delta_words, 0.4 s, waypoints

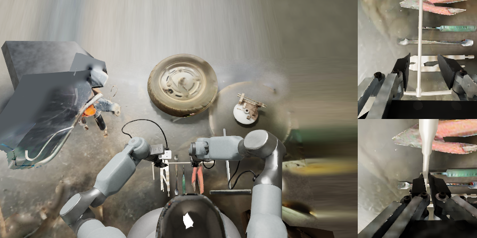R 72 1519 343, -14 99 0, 2 0 -100, 8. L -60 1461 337, 39 92 1, 2 0 -100, 40. Camera 1612, 0 93 37, 100 0 0

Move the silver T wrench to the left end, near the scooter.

R left 7 down 2 near 2 tipaway 0 close 8 L right 0 tipaway 0
